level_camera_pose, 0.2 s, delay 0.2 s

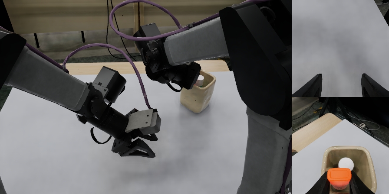R 132 438 545, 58 54 61, 73 -2 -68, 22. L 14 519 348, 77 63 -13, -15 -1 -99, 45. Camera 578, 0 70 71, 100 0 0
R533609386558554561573498432022 L503630337577563487485499401045

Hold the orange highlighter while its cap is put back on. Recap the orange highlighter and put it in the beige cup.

R533613387557554561573499432000 L503630337577563487485499401046
